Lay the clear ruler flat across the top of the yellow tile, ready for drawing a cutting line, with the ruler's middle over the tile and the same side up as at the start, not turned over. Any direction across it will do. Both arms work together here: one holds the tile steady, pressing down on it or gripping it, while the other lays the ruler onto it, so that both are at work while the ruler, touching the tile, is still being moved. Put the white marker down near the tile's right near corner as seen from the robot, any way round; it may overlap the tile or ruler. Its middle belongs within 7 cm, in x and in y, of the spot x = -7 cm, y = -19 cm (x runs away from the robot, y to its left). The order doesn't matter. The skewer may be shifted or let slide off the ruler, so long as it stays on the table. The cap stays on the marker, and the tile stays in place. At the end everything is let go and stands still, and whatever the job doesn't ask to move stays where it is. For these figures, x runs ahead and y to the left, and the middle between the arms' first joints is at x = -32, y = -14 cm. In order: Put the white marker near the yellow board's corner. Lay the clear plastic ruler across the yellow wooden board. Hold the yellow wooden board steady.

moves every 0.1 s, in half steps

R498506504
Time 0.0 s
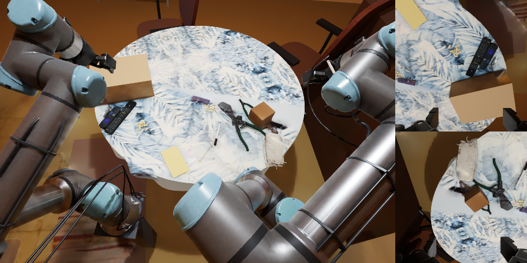C557 R603630386503587548400500506088 L421632399503588547400501506088

R495520516496500504500
R486546535493502510500
R473578558487504517500
R454614579479504521500
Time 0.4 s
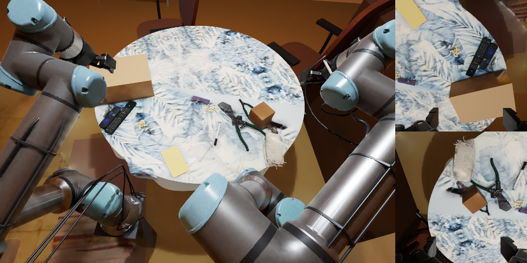C557 R601634389501589546400497507088 L421632399503588547400501506088

R429650594473506523500
R397682604467508524500
R365712603463508522500
R386672578469506516500
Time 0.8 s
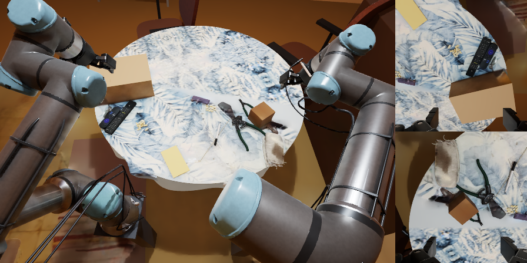C557 R591654401492593535401488511088 L421632399503588547400501506088

R361690567467508512500
R337706553464508506500
R366666535472506503500
R341688520470508500500
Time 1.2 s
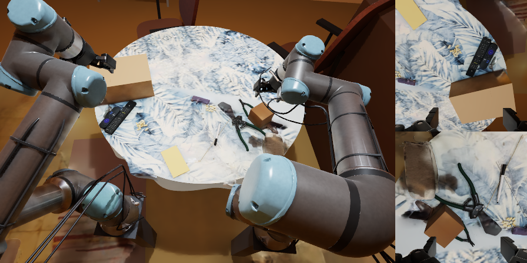C557 R574677408490597522402486515088 L421632399503588547400501506088

R324702501470508496500
R358662496476506497500
R343676476476506493500
R342678458476506491500
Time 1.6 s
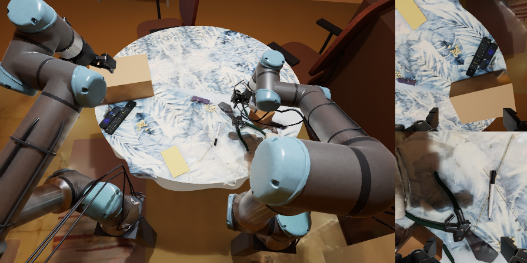C557 R556698408491599511403489520088 L421632399503588547400501506088

R339682442475508487500
R348674432479506485500
R370650431483506487500
R405614443487504489500
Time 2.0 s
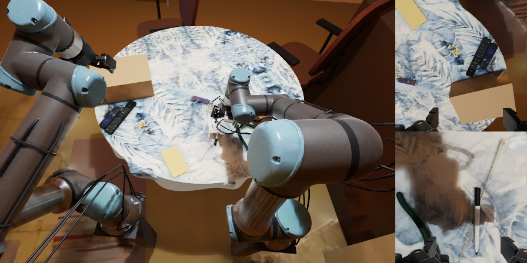C557 R539716403496600503403496523088 L421632399503588547400501506088

R438574459492502492500
R465544476496502494500
R481524487
R492512492
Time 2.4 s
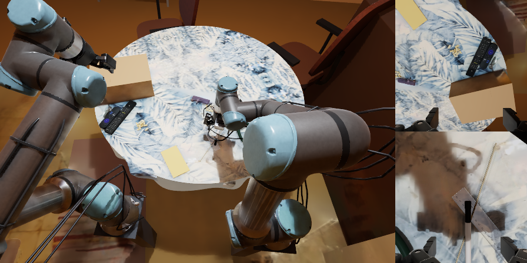C557 R532725398500600500403500524088 L421632399503588547400501506088

R496506496
R498504496
hold
hold
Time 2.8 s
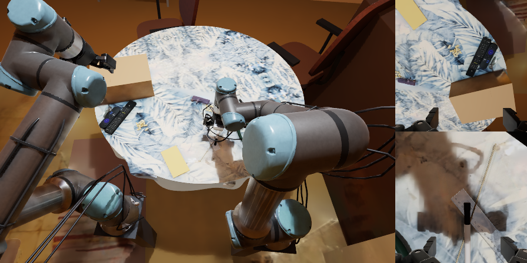C557 R531726397500600500403500524088 L421632399503588547400501506088

hold
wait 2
R500506504500500502460
R500514504500500502460
R500522506500500502460
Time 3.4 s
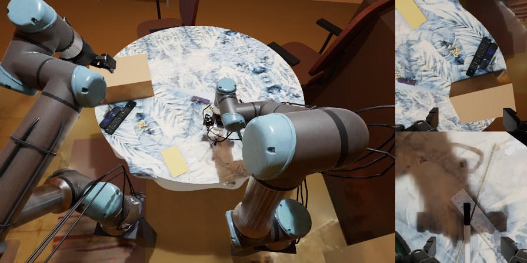C557 R531726398500600500403500524083 L421632399503588547400501506088

R500528506
R500532506500502500460
R500532506500502500471
R500532506500502500486
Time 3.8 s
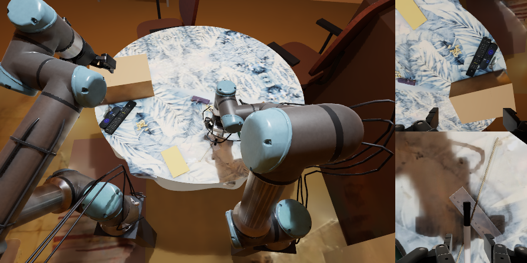C557 R531730398499600500403499524045 L421632399503588547400501506088

R500528504500500500487
R500524502500500500491
R502520502
R502514500500500500466
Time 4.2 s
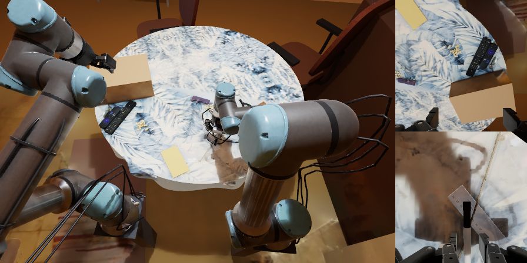C557 R531733399499600500403499525034 L421632399503588547400501506088

R502510500500500500466
R502506500500500500466
R500504502
R500502502500500500475
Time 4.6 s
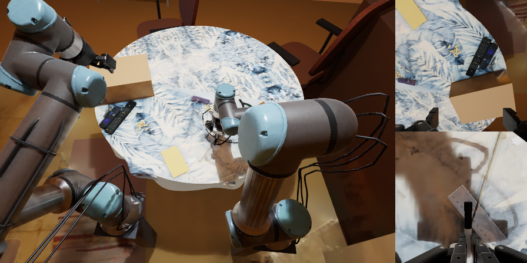C557 R531734398499600500403499525010 L421632399503588547400501506088

R500502502500500500490
R500500500500500500491
R500500500500500500491
R498478494500504500491
R495458486500508500491
R490444470500516500491
R486434459500522500491
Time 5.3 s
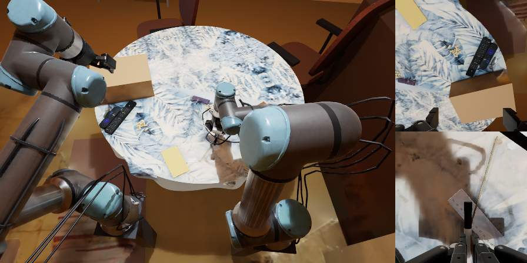C557 R531732397499600500404500527009 L421632399503588547400501506088

R488448465500520500491
R493464472500514500491
R495480482500508500491
R497490490
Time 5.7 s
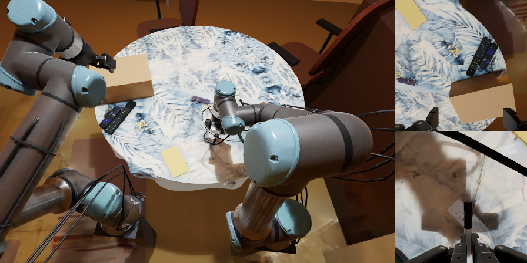C557 R530726394499600500406500534009 L421632399503588547400501506088

R498494494
R498496498
R500498498
hold
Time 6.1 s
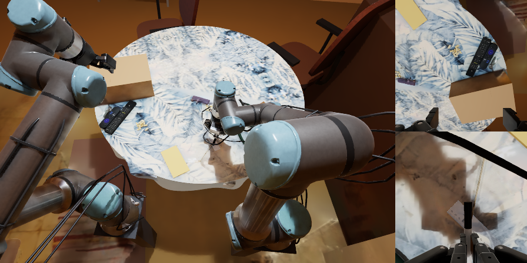C557 R530725393499600500406500535009 L421632399503588547400501506088

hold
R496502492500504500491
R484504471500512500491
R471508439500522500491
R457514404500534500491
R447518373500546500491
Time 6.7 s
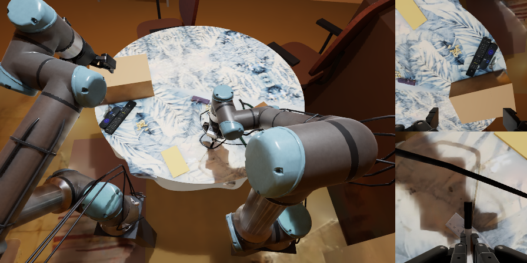C557 R527726386499600500409500542009 L421632399503588547400501506088

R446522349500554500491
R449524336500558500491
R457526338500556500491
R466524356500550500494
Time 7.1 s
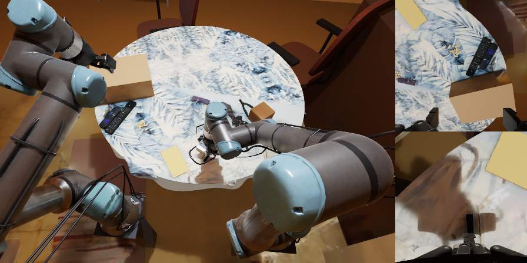C557 R520729367500600500421500562000 L421632399503588547400501506088

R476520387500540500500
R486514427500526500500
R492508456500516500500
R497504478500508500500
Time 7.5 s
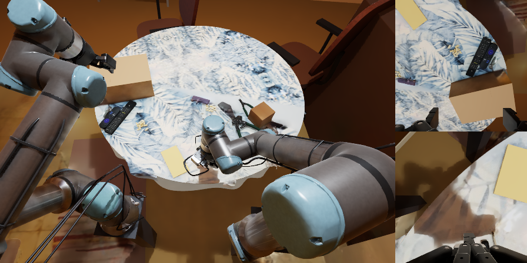C557 R518731357500600500430500571000 L421632399503588547400501506088

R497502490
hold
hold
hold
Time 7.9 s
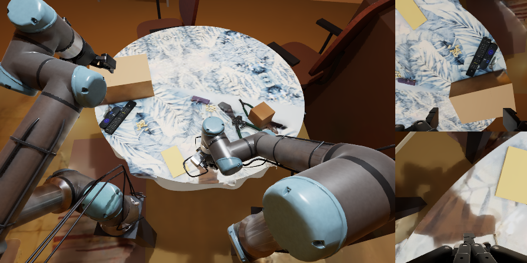C557 R518731356500600500431500572000 L421632399503588547400501506088

hold
hold
R503498512500496500522
R505496524500492500522
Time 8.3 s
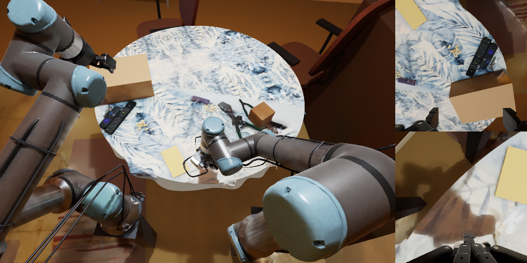C557 R518731356500600500431500572000 L421632399503588547400501506088

R510494536500490500522
R510494540500490500522
R510494542500488500513
R510492542500488500500
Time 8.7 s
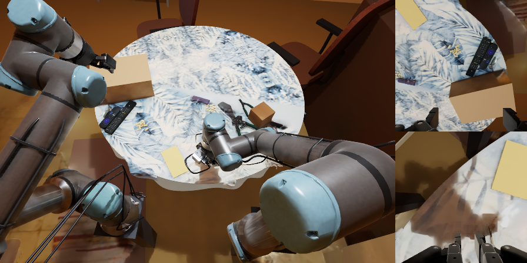C557 R519730360499600500428500569022 L421632399503588547400501506088

R510492542500488500500
R510492542500488500500
R510494538500490500500
R510494536500490500500
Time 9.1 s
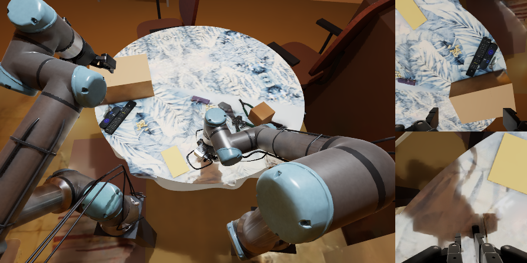C557 R520729365499600500424500565022 L421632399503588547400501506088

R508494532500492500500
R508494530500492500500
R507496528500492500500
R507496524500494500500
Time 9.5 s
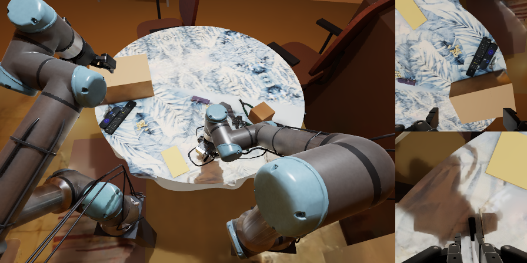C557 R521729368499600500422500563022 L421632399503588547400501506088

R505496520
R505496518500494500500
R505496518
R505498516
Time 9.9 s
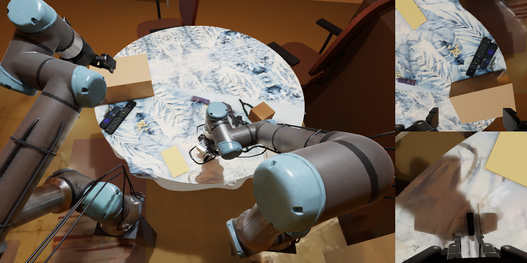C557 R522728370499600500421499561022 L421632399503588547400501506088

R505498516
R503498514500496500500
R503498514
R503498512
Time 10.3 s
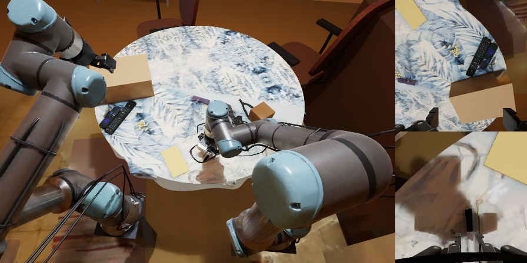C557 R522728372499600500420499560022 L421632399503588547400501506088

R503498512
R503498510500496500500
R503498510
R503498510
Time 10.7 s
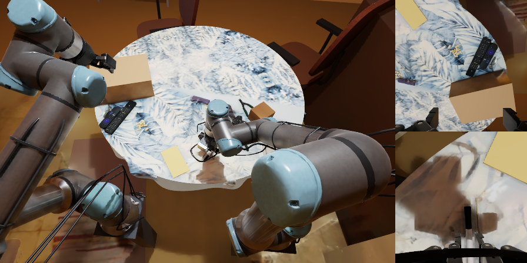C557 R522728373499600500419499559022 L421632399503588547400501506088

R503498510
R503498510
R503498510500498500500
R503498510
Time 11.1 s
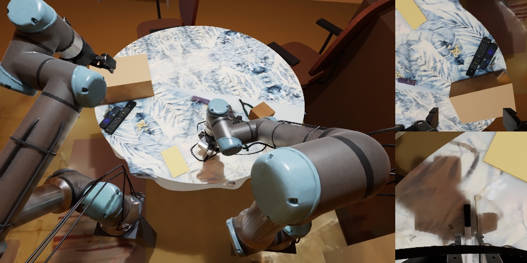C557 R522728374499600500419499558022 L421632399503588547400501506088

R503498510
R502498508
R502498506
R502498504
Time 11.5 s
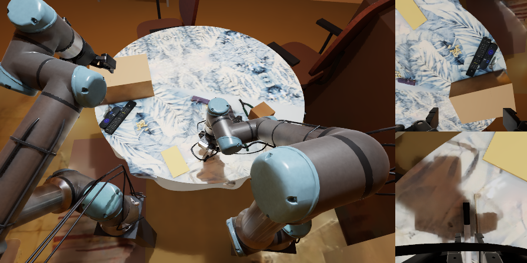C557 R523728375499600500418499558022 L421632399503588547400501506088

R502498504
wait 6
R500502498500498500500
R500504500
R500506500
R502508500
